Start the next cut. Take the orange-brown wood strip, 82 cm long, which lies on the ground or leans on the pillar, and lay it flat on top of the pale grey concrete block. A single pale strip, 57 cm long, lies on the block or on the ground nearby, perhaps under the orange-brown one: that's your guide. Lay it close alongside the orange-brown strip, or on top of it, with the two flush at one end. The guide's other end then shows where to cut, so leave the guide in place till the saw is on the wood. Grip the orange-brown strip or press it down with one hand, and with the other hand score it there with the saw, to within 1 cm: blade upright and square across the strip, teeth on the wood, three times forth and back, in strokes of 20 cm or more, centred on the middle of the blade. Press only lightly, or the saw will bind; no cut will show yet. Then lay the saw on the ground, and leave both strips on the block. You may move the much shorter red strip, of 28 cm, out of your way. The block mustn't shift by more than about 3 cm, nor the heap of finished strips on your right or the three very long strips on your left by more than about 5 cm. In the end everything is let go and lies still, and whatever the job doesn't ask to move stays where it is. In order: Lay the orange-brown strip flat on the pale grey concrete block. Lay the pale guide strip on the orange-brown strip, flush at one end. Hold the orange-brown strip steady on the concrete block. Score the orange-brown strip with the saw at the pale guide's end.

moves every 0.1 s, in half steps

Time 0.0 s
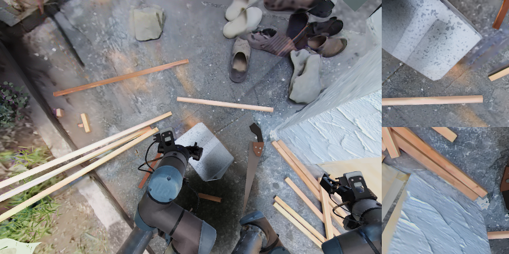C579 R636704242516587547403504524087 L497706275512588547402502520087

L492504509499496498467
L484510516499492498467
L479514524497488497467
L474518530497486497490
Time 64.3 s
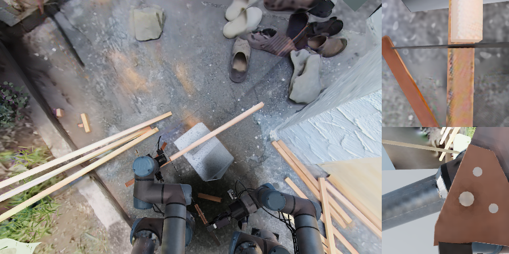C579 R522750188413501452502600498032 L460786253500600500551500414022

hold
hold
R494502506
R487504517
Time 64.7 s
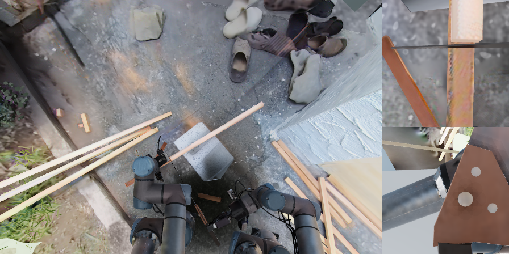C579 R522750188413500451502600496033 L460786253500600500551500414022

R480506528
R477508537
R474508541
R472510543504502501490
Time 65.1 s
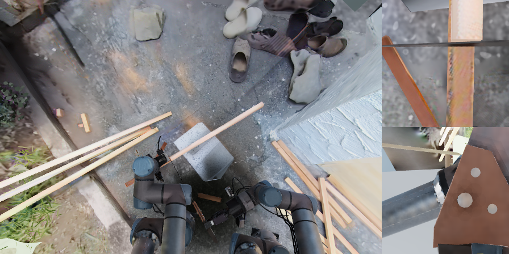C579 R519751191413500451502600496032 L460786253500600500551500414022

R472510543
R472510543
R477508537
R477508537
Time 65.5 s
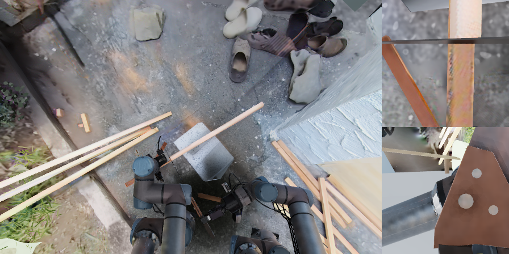C579 R516752196412501452502600497031 L460786253500600500551500414022

R477508539
R478508541
R477508544
R475508544
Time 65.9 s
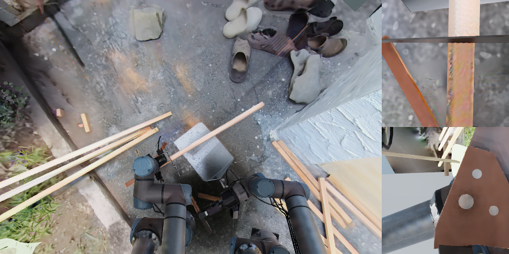C579 R513753200412501452502600497031 L460786253500600500551500414022

R475510544
R475510544
R475510544
R479508539
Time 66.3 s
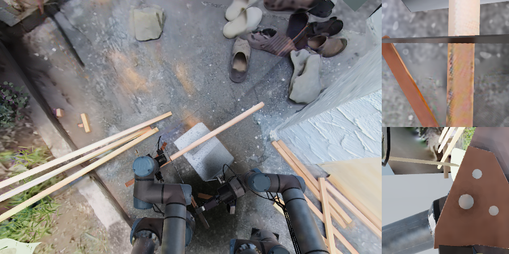C579 R510754205412501452502600497031 L460786253500600500551500414022

R479508539
R479508539
R478508541
R476510542
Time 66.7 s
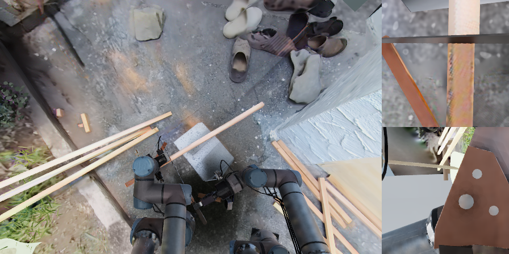C579 R508756210412501452502600497031 L460786253500600500551500414022

R475510544
R475510544
R475510544
R475510544
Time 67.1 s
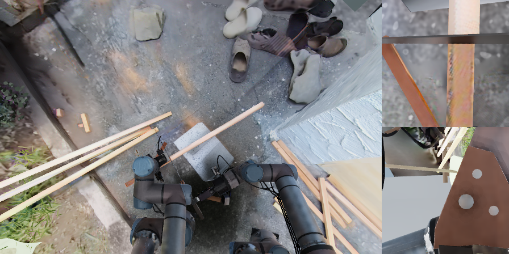C579 R505757214412501452502600497031 L460786253500600500551500414022

R480508536
R480508536
R479508539
R478508541
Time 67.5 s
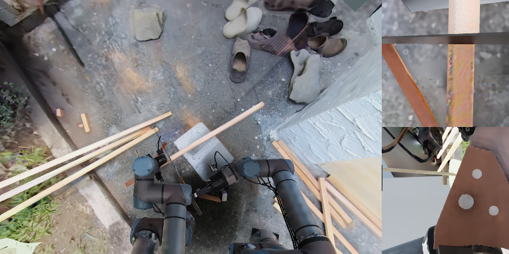C579 R502758219412501452502600497031 L460786253500600500551500414022

R477508544
R475508544
R475508544503500501490
R475510544
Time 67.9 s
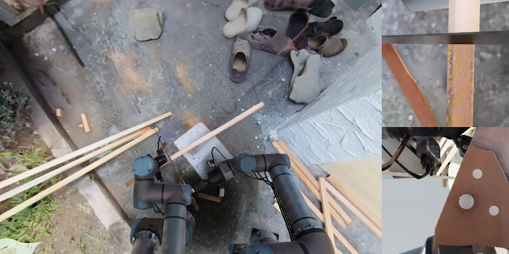C579 R499759224412501452502600497031 L460786253500600500551500414022

R475510544
R479508537
R479508537506502504490
R479508537508502506490
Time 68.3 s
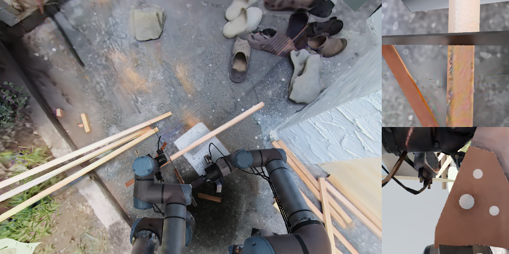C579 R497760228412501452502600498031 L460786253500600500551500414022

R478508541511502507490
R479508539513500506490
R478508541510500505490
R476508542508500504490
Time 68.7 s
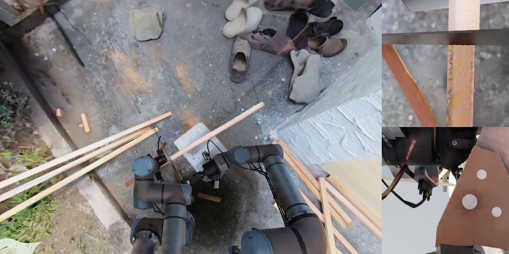C579 R494761232412500452500600502030 L460786253500600500551500414022

R476508542
R475508544
R475508544
R480506534
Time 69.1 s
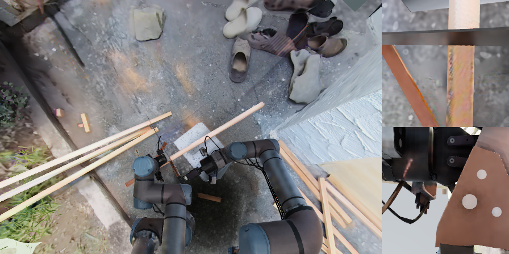C579 R491762237412500452499600503030 L460786253500600500551500414022

R490502520495500497490
R498500507489500493490
R508496491489500493490
R514494478492500494490
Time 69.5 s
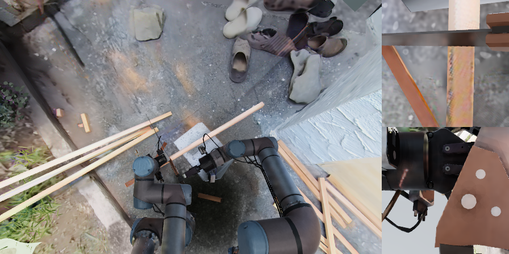C579 R490763238412501452501600499030 L460786253500600500551500414022

R520490470
R523490463
R525488460
R526488459
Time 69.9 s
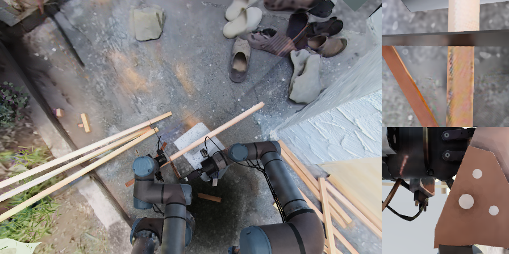C579 R492762235412501452502600497031 L460786253500600500551500414022

R526488459
R526488459
R526488459
R526488459
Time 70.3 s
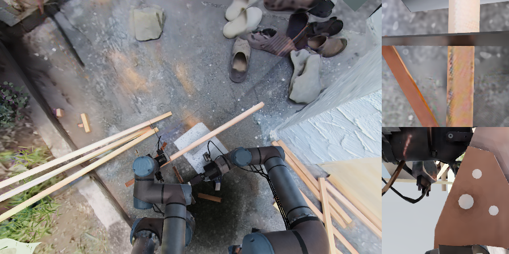C579 R496761229412501452502600497031 L460786253500600500551500414022

R526488458
R526488458
R526488458
R526488459
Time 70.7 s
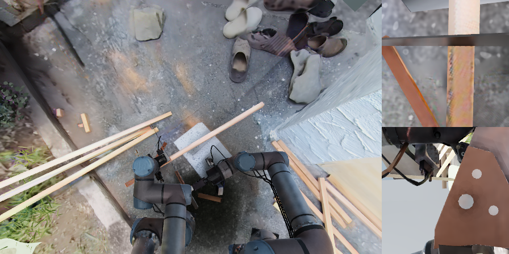C579 R499759224412501452502600497031 L460786253500600500551500414022

R526488459
R525488460
R525488460
R525488460
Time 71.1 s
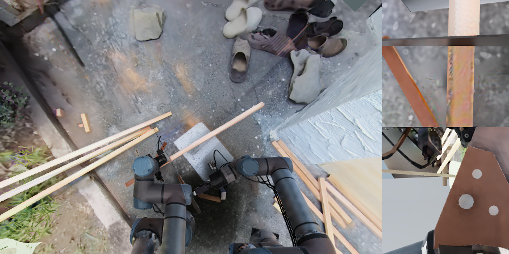C579 R502758219412501452502600497031 L460786253500600500551500414022

R526488459
R526488459
R526488458
R526488458
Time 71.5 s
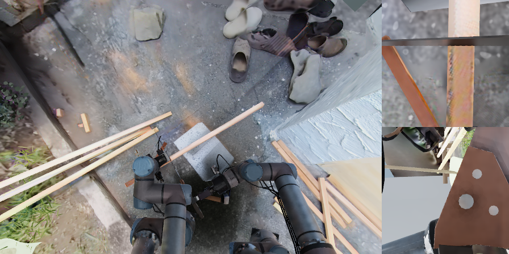C579 R505757214412501452502600497031 L460786253500600500551500414022

R526488458
R526488459
R526488459
R526488459
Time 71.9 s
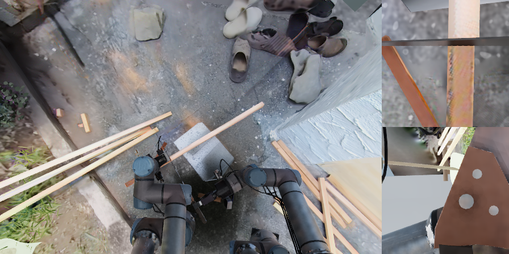C579 R508755209412501452502600497031 L460786253500600500551500414022

R525488460
R524490458
R524490458
R526490458
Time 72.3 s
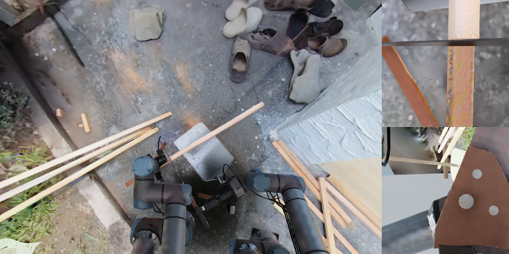C579 R511754204412501452502600497031 L460786253500600500551500414022

R526488458
R526488459
R521490468
R520490470
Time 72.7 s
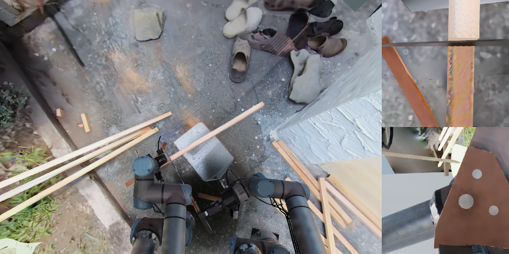C579 R514753199412501452502600497031 L460786253500600500551500414022

R518492473
R516492473
R516492473
R515492474
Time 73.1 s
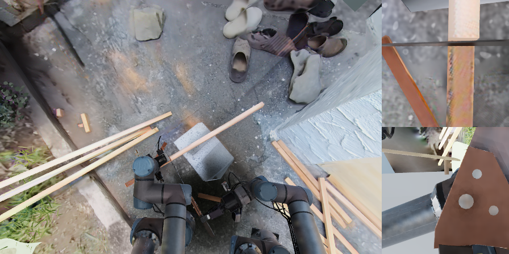C579 R516752197412501452502600497031 L460786253500600500551500414022

R515492476
R514494478
R513494481
R511494484
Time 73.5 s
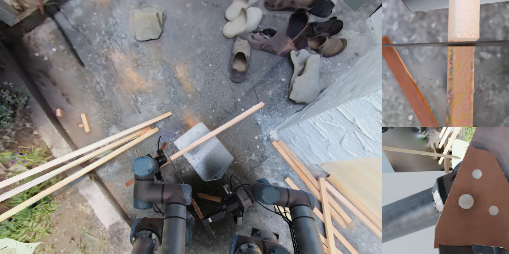C579 R517752193412501452502600497031 L460786253500600500551500414022

R509494484
R510494486
R508496487
R509496489
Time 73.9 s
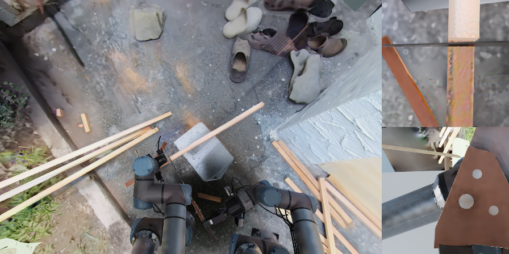C579 R518751192412501452502600497031 L460786253500600500551500414022

R507496489
R507496489
R506496492
R506496492
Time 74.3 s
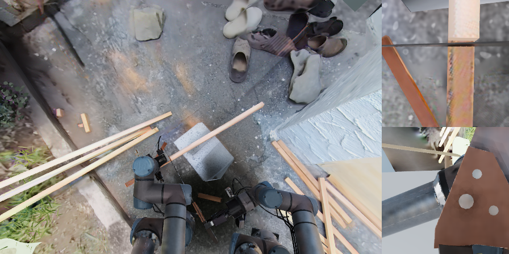C579 R519751190412501452502600497031 L460786253500600500551500414022

R504498492
R504498492
R504498494
R504496494
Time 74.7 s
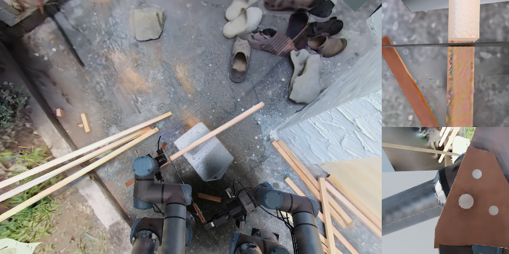C579 R520751190412501452502600497031 L460786253500600500551500414022

R506496494
R506496494
R506496492
R504498492
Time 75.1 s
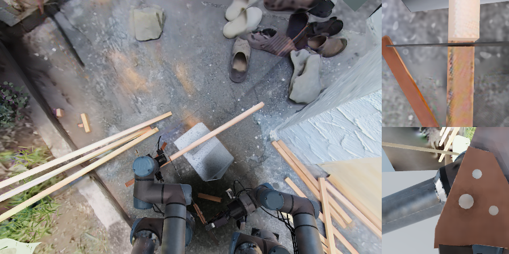C579 R520750189412501452502600497031 L460786253500600500551500414022

R504498494
R503498497
hold
hold
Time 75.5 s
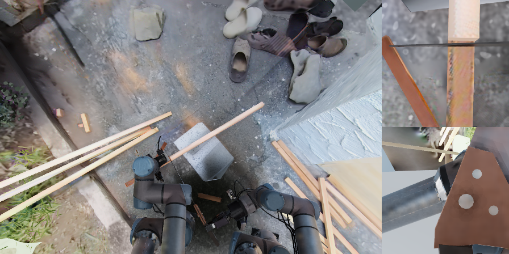C579 R521750188412501452502600497031 L460786253500600500551500414022

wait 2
R495502510
R488504521
R483506531
R480508541
R477508544
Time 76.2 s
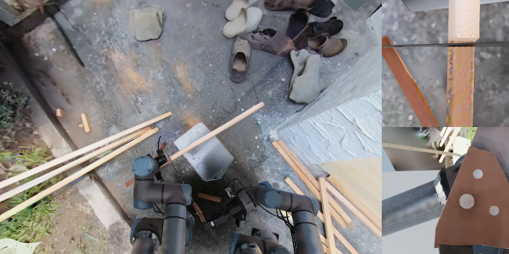C579 R519751191412501452502600498031 L460786253500600500551500414022

R477510546
R475510546500498500490
R475510546
R480508536
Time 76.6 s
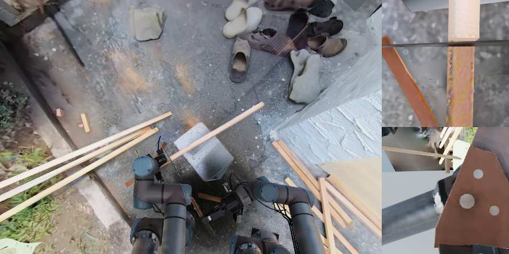C579 R516752196413501452502600498031 L460786253500600500551500414022

R480508536
R480510536
R477510539
R476510542
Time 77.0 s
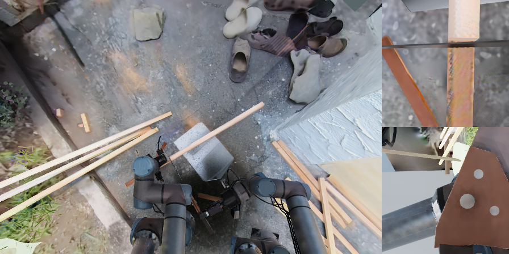C579 R514753200413501451502600498031 L460786253500600500551500414022

R474512542
R473512545
R473512545
R473512545
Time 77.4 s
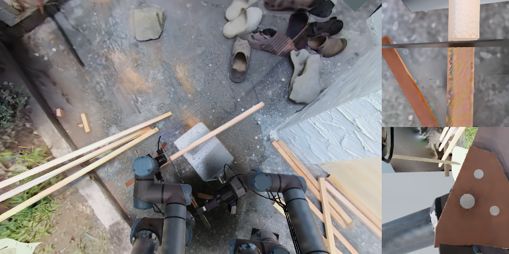C579 R511754205413501451502600498031 L460786253500600500551500414022

R478510535
R478510535
R479510537
R477510539
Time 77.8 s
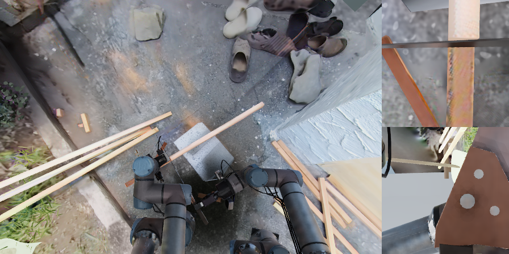C579 R509755209413501451502600498031 L460786253500600500551500414022

R476512542
R474512542
R472512543
R472512543
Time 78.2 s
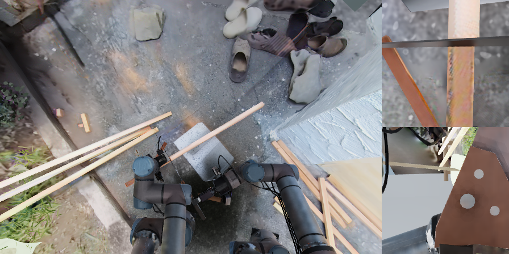C579 R506756214413501451502600498031 L460786253500600500551500414022

R473512545
R479510537
R479510537
R479510537
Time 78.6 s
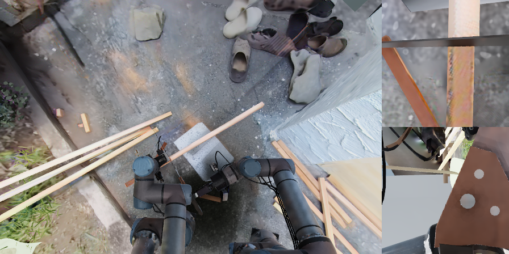C579 R503757219413501451502600498031 L460786253500600500551500414022

R475512538
R474512541
R474512542
R472512543501500502490
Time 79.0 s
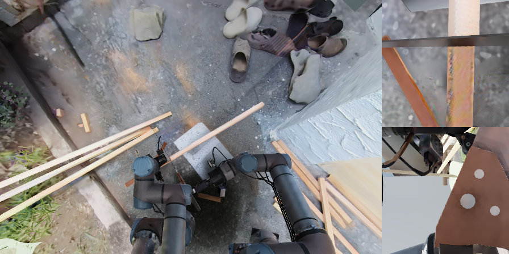C579 R500758223413501451502600498031 L460786253500600500551500414022

R472512543
R472512543
R478510535
R478510535504500501490
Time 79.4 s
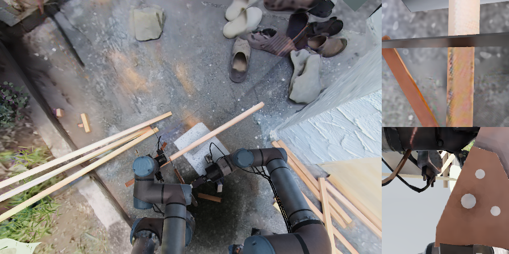C579 R497759228413500451501600498030 L460786253500600500551500414022

R479510537507500502490
R475510540510500505490
R477510537510500505490
R475512540508500506490
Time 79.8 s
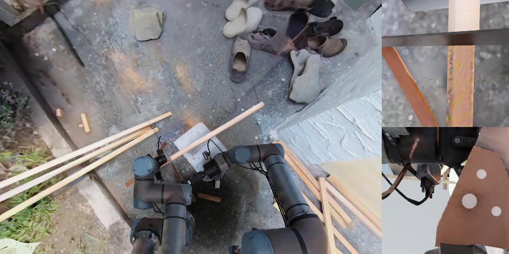C579 R495760232413501451500600502030 L460786253500600500551500414022

R475512540
R474512541
R474512541
R472512543
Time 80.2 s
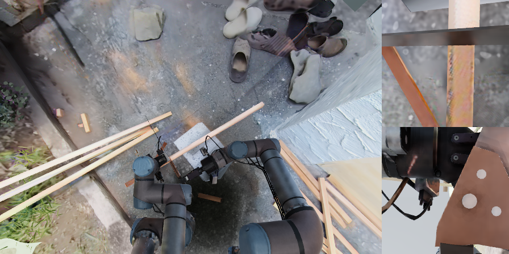C579 R492762237413500451498600503030 L460786253500600500551500414022

R480508528494500496490
R490504514487500492490
R501500496487500492490
R511498482489502493490
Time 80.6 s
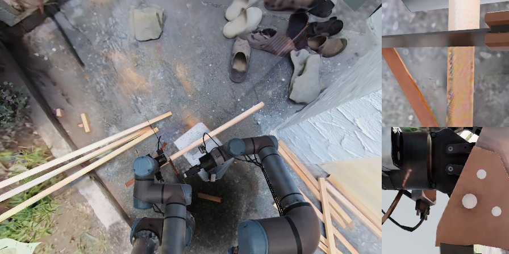C579 R491762239413500451501600500030 L460786253500600500551500414022

R518494471494502496490
R521492463
R523492461
R524492458
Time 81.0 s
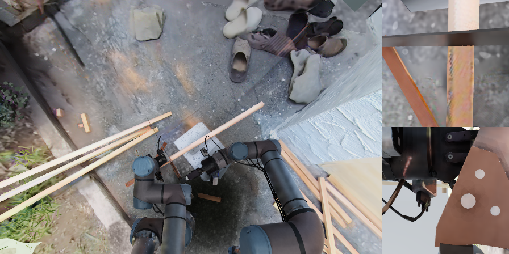C579 R493761235412501452502600498030 L460786253500600500551500414022

R524490458
R524490458
R524490458
R524490458
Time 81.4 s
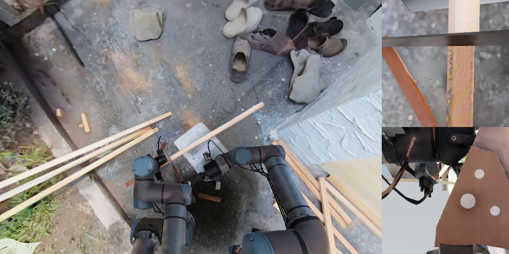C579 R496760230412501452502600498030 L460786253500600500551500414022

R524492458
R524492458
R526492458
R526490458
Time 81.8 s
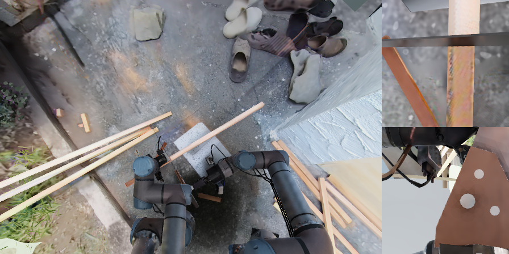C579 R499759225412501452502600498031 L460786253500600500551500414022

R526490458
R524490458
R524490458
R524492458
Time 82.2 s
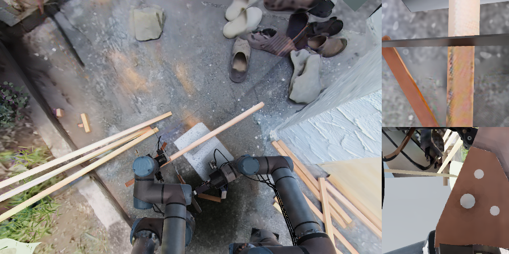C579 R502757220412501452502600498031 L460786253500600500551500414022

R524492458
R524492458
R524492458
R524490458
